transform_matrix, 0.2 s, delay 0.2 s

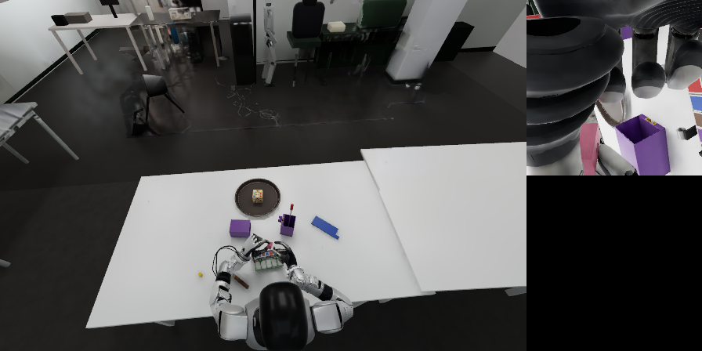R 276 -12 144, 45 87 19, -80 30 52, 49, tips -10 -71 134, -10 -133 132, 4 -79 86, 19 -84 84, 33 -87 74. L 289 14 146, 9 -97 -22, 48 -15 86, 15, tips -10 82 132, -13 110 132, -1 79 85, 14 83 83, 28 83 77. Camera -73 42 1062, 64 -2 -77, -6 -100 -2
right matrix: -0.394 -0.799 0.453 0.276 0.388 0.302 0.871 -0.012 -0.833 0.519 0.191 0.144; gripper: 0.049; thumb: -0.010 -0.071 0.134; index: -0.010 -0.133 0.132; middle: 0.004 -0.079 0.086; ring: 0.019 -0.084 0.084; little: 0.033 -0.087 0.074
left matrix: 0.869 0.485 0.094 0.289 0.189 -0.150 -0.971 0.014 -0.457 0.862 -0.222 0.146; gripper: 0.015; thumb: -0.010 0.082 0.132; index: -0.013 0.110 0.132; middle: -0.001 0.079 0.085; ring: 0.014 0.083 0.083; little: 0.028 0.083 0.077

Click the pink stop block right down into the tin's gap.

right matrix: -0.404 -0.793 0.456 0.282 0.386 0.304 0.871 -0.001 -0.829 0.528 0.183 0.144; gripper: 0.053; thumb: -0.009 -0.072 0.133
left matrix: 0.870 0.485 0.093 0.289 0.188 -0.150 -0.971 0.014 -0.456 0.862 -0.221 0.146; gripper: 0.000
